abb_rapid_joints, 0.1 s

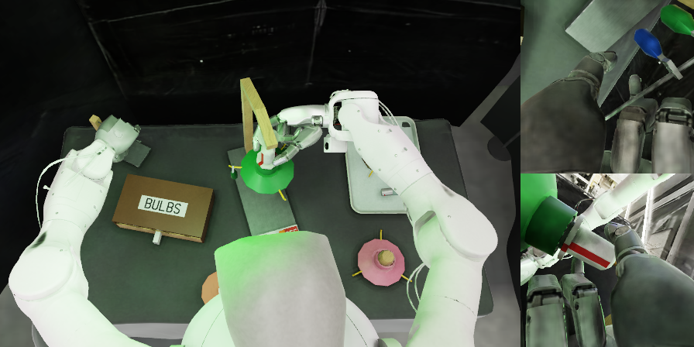R joints 80 -29 16 61 -64 49 30, 459 5 326, -71 63 -31, -70 -69 20, 46, tips -52 -67 200, -49 -123 200, -26 -78 97, -6 -80 91, 13 -86 81. L joints 70 -46 5 47 -135 -17 12, 629 389 95, 43 20 -88, 87 -36 34, 27, tips -45 78 195, -45 114 195, -25 79 97, -4 81 92, 15 86 82. Camera 48 38 1169, 40 -2 -92, -3 -100 0
T_ROB_R: MoveAbsJ [79.9,-29.0,15.8,61.0,-64.3,48.7,30.2], vmax, fine, tool0;
T_ROB_R: g_MoveTo 45.6;
T_ROB_R: Set_thumb [-52.5,-67.3,199.9];
T_ROB_R: Set_index [-49.1,-122.5,199.6];
T_ROB_R: Set_middle [-25.7,-77.6,96.6];
T_ROB_R: Set_ring [-5.6,-80.4,90.6];
T_ROB_R: Set_little [13.1,-86.4,80.6];
T_ROB_L: MoveAbsJ [69.7,-46.3,5.4,47.1,-135.2,-16.9,12.4], vmax, fine, tool0;
T_ROB_L: g_MoveTo 27.3;
T_ROB_L: Set_thumb [-45.3,78.4,194.6];
T_ROB_L: Set_index [-44.6,114.0,194.7];
T_ROB_L: Set_middle [-24.8,78.6,97.2];
T_ROB_L: Set_ring [-3.9,80.8,92.5];
T_ROB_L: Set_little [14.8,85.6,82.0];

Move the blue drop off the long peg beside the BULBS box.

T_ROB_R: g_MoveTo 48.0;
T_ROB_R: Set_thumb [-52.1,-68.0,199.7];
T_ROB_R: Set_index [-49.1,-122.4,199.6];
T_ROB_R: Set_middle [-25.6,-77.5,96.7];
T_ROB_R: Set_little [13.0,-86.5,80.5];
T_ROB_L: MoveAbsJ [70.1,-41.8,5.7,36.6,-134.0,-21.0,17.2], vmax, fine, tool0;
T_ROB_L: g_MoveTo 29.3;
T_ROB_L: Set_thumb [-45.1,78.8,194.4];
T_ROB_L: Set_index [-44.5,113.6,194.6];
T_ROB_L: Set_middle [-24.8,78.5,97.3];
T_ROB_L: Set_little [14.7,85.7,81.8];
